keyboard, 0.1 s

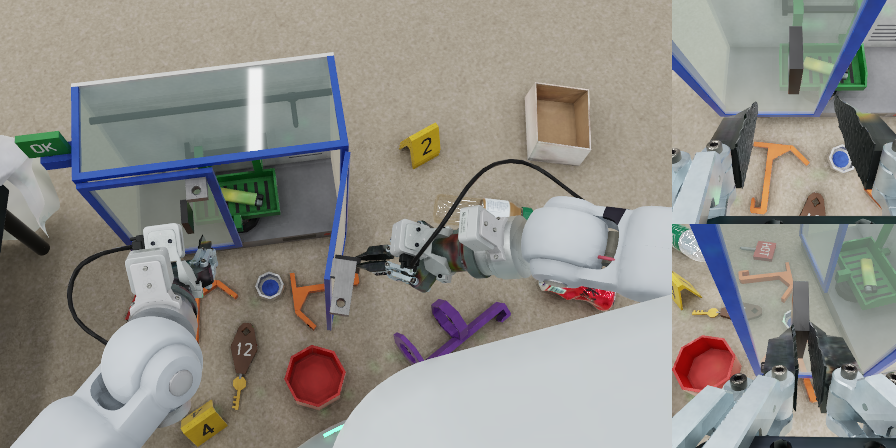R 33 919 286, -78 61 11, 13 0 99, 10. L -211 904 309, -9 72 69, 99 0 14, 51. Camera 1172, 0 94 35, 100 0 0

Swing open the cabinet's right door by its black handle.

R> d10 w3 q5 x10 L> a1 x1
